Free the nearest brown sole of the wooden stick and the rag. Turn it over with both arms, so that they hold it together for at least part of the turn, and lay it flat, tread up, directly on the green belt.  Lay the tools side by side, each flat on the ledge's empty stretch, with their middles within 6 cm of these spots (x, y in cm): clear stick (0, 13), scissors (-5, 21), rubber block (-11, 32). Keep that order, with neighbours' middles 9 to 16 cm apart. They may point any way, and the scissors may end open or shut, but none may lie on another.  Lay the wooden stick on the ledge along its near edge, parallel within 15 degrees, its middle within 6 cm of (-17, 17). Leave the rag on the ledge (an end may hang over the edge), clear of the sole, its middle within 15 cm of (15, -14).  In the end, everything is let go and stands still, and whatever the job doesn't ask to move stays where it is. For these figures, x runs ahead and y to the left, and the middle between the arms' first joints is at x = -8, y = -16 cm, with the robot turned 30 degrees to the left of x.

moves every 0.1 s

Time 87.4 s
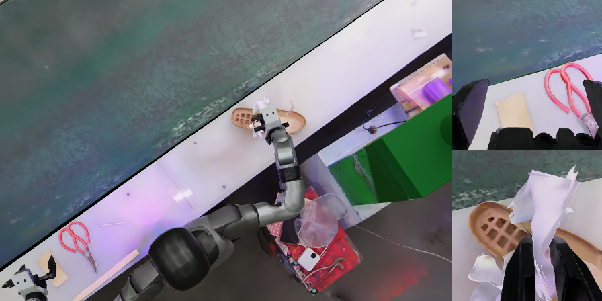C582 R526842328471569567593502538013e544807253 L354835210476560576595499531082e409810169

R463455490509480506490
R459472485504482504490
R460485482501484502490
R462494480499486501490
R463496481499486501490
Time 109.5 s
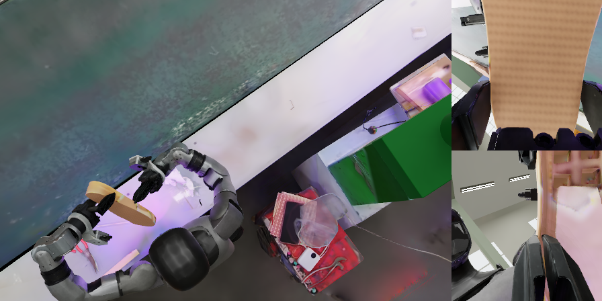C582 R431799252461441429429568483003e490833275 L414794258538565565420559488070e399784196

R496499492491497501498e491512484 L497502493490497499490
R496499493492498501498e491511484 L497503493490497499490
R498501496495499501498 L498503496494498498490
R499501498 L500503499497500498490
L500503500
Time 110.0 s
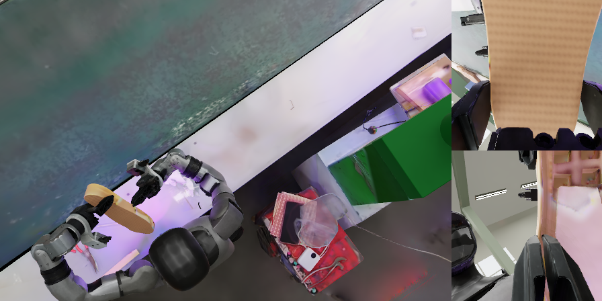C582 R430799250464435433429565475003e487836271 L413794256536571561420557481070e399782196

L500502500
L500502500
L500502501
L500502501
hold
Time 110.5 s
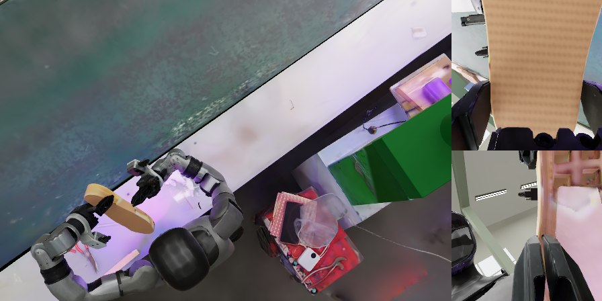C582 R430799250464435433429566475003e487836270 L413795256536571560420557480070e399783196

hold
hold
hold
R500499500500500500524
R500499500500500500524
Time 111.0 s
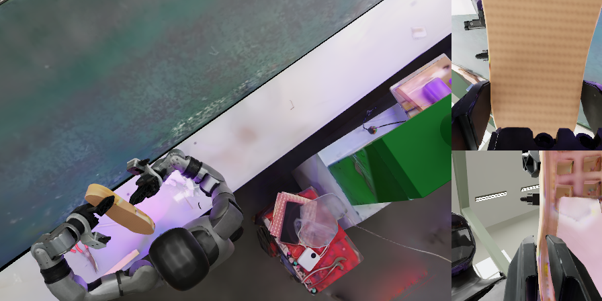C582 R429798251463434435427564476017e487836270 L414795256538571559420557482070e399783197

R502502497501498498516
R502502497501498498500 L499498501
R502501498 L499498500
R501502499
hold
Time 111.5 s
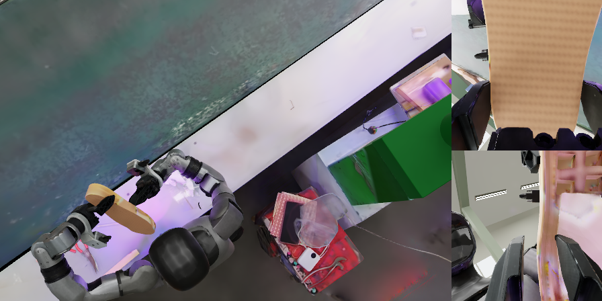C582 R430799250464434434428565476026e488836271 L414795256538571559421558481070e399783197

R505510509500500499506
R509518518500500500506
R512525525506504497512 L494504499499496498490
R515525527511508495509 L489510498498492497490
R512517520510507496500 L490510498498493497490
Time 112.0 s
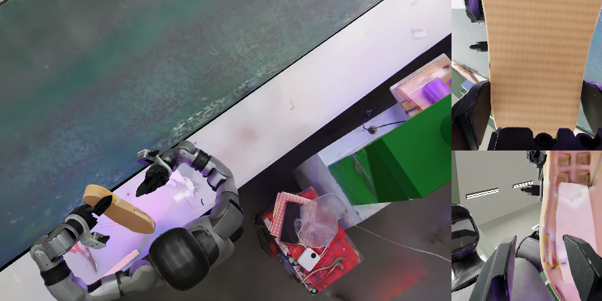C582 R435806259459440432429568483039e494834275 L411797255536571561423560476070e399784195

R510510516511509496500 L486515497496489496490
R510506515513511495500 L480520496495485493490
R512505517517514493508 L475525495494481491490
R512502516517514494508 L476525496495481491490
R513499516517514495507 L477524497495481491490
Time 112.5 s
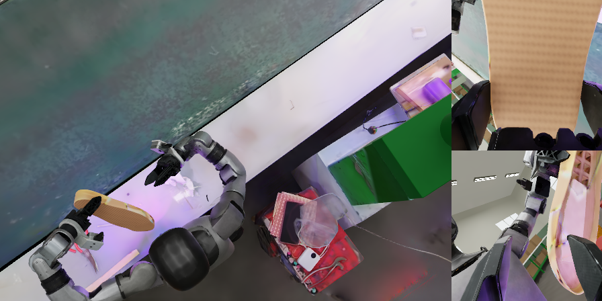C582 R440809266441461429436576511047e504830277 L402806253529572563440565454070e400787189

R513499516517514494500 L477525497495480491490
R513500517517514494506 L478524497495480491490
R513500517517515495500 L479525498494480491490
R513500518517515495506 L480524499495481491490
R513499519517515495500 L480524499495480490490
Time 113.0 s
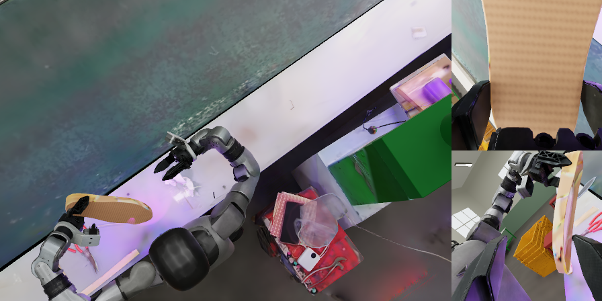C582 R446811273424486437450575543056e515825278 L393817252520573565466567434070e401789185

R512499518516514495505 L481523499495480490490
R511499517515513495500 L482523501495480490490
R507498511509508497500 L484522502496480490490
R503498507504504499500 L485521503496480489490
R501499504 L487520503496480489490
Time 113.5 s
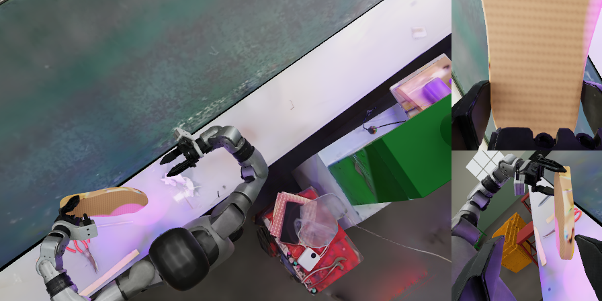C582 R449811277417499444460570559060e520821277 L385827252510577564498564423070e401790185

R501499504 L487520504497480489490
R501499504 L489520505497480489490
R501499504 L489520507497480489490
R501500504 L491519508497480489490
R500500503 L491518508497480489490
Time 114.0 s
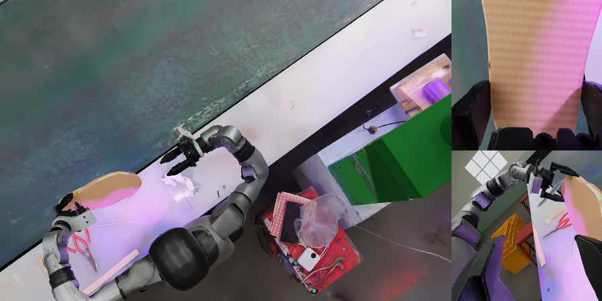C582 R450810278416499445460569560060e520821277 L381836254504579561532557424070e399792187

R500501502 L493518508497480489490
L494518509497479489490
L496517511498479489490
L497516512498480489490
L498515513498480489490
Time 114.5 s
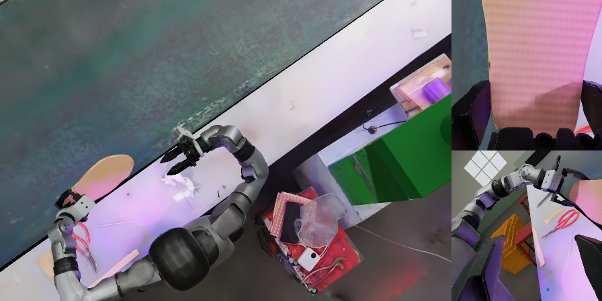C582 R450810278416499446461569560060e520821277 L380845259499582557562545436070e397795193

L498513514499480490490
L499512515499479490490
L500511516499479490490
L501511517499479490490
L500510517500479490490
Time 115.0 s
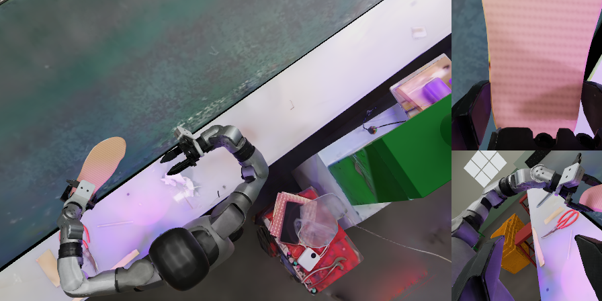C582 R450811278416499446461569560060e520821277 L382852266496585553585531458070e395799202

L500510517500479490490
L500509518500479490490
L500509519500479490490
L499509519500479490490
L499510519500479490490
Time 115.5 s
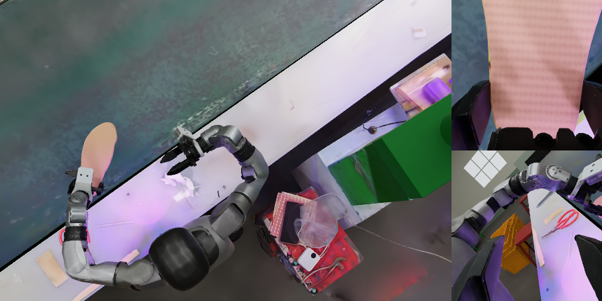C582 R450811278416499446461569560060e520821277 L384859273494587548598515486070e396804213

L499510520501479490490
L499514518501481491490
L497516516501484493490
L496515513501487495490
L495509510501491497490
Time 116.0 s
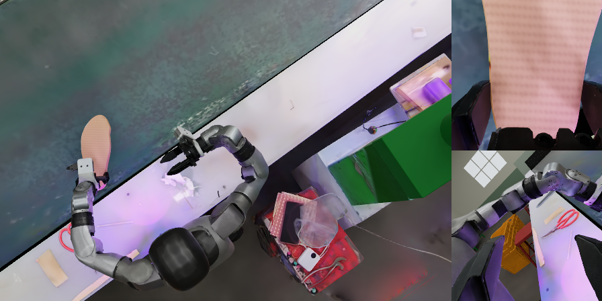C582 R450811278416499446461569560060e520821277 L386868279494589545599502510070e399811222

L495507507502495499490
L496506505502498501490
L497506505503500502490
L497504505503500502490
L496503506503501502490
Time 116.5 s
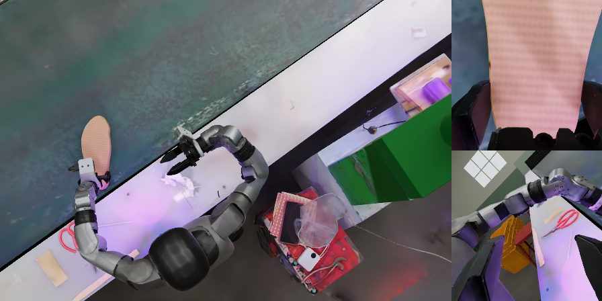C582 R450811278416499446461569560060e520821277 L387873280494589544599500514070e401814224

L496502505
L496503505
L497502504
L497500504
L497498503
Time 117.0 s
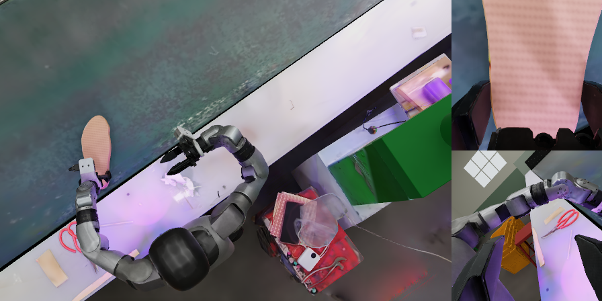C582 R450811278416499446461569560060e520821277 L386875280494589545599500515070e402815225

L497497503
L497497503
L497496503
L498496503
L498496503
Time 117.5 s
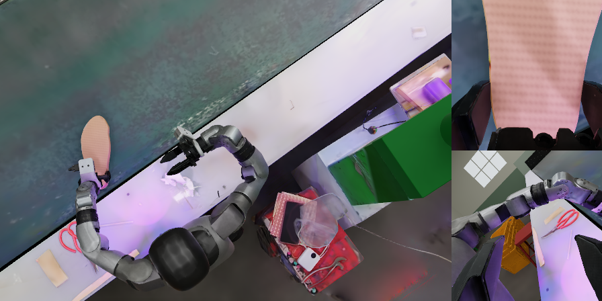C582 R450811278416499446461569560060e520821277 L386875280493589546599500514070e402815224

L498497503
L498498502
L498498501
hold
L500502501
L500505500
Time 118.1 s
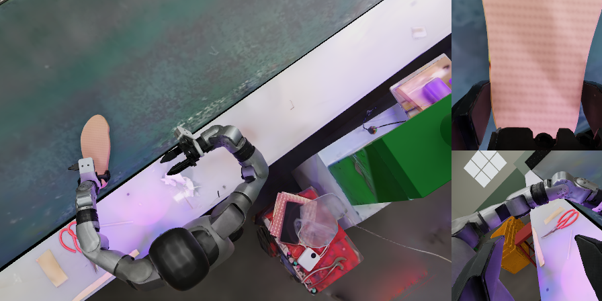C582 R450811278416499446461569560060e520821277 L385875281492588546599501514070e402815225

L500507500
L500509499
L501512497
L501511497
L500500500500500500490
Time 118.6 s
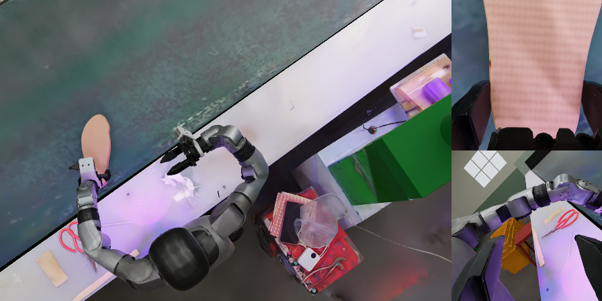C582 R450811278416499446461569560060e520821277 L385877282492588548599502514070e403816225

L500500500
hold
hold
hold
hold
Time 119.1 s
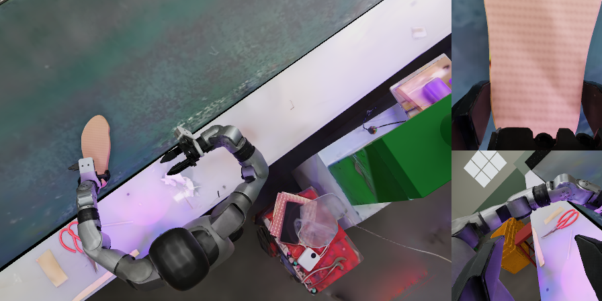C582 R450811278416499446461569560060e520821277 L385877282492588547599502514070e403816226

hold
hold
L500500500500500500514
L500500500500500500513
L500500500500500500510
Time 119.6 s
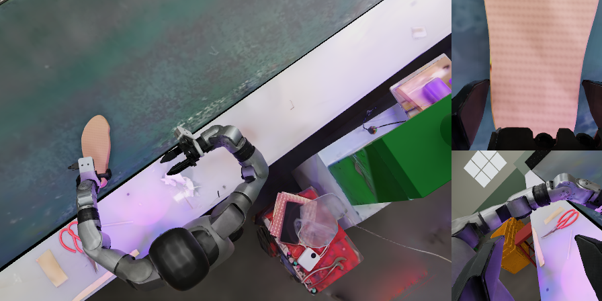C582 R450811278416499446461569560060e520821277 L385876282492587548599502514081e403816226

L501502498
L501503498
L501502498
L501502498
L500491498
L500479498
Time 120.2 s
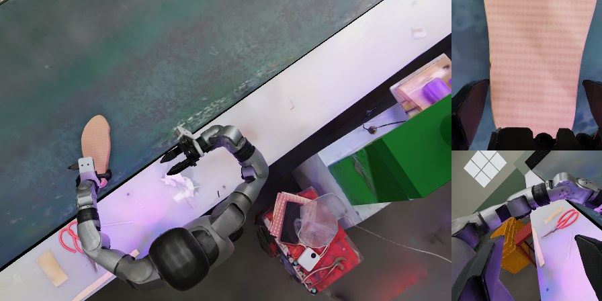C582 R450811278416499446461569560060e520821277 L384875282492588547599502513081e402815224

L502461494502500500500
L506450491506500500500
L513447482511501500500
L519449477515503499500
L520458477515504499500
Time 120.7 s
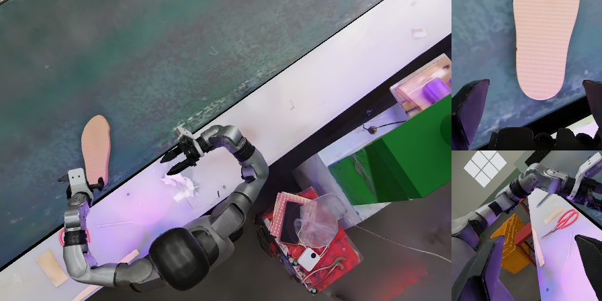C582 R450811278416499446461569560060e520821277 L384856272488582556599504516081e395808208

L520462485514504499500
L514475496510503499500
L508487501506501499500
L504495503503500499500
L501497501
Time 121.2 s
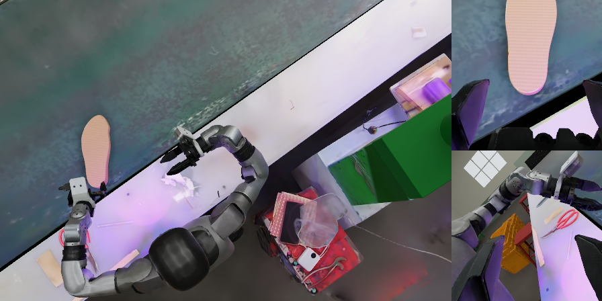C582 R450811278416499446461569560060e520821277 L388848269490576564599503513081e395805200

L500498500
hold
hold
hold
hold
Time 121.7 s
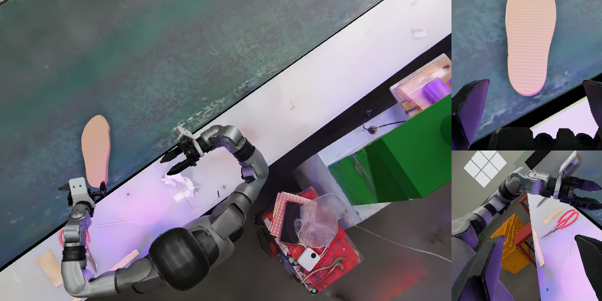C582 R450811278416499446461569560060e520821277 L388848270490576565599502514081e395805199

hold
hold
hold
hold
hold
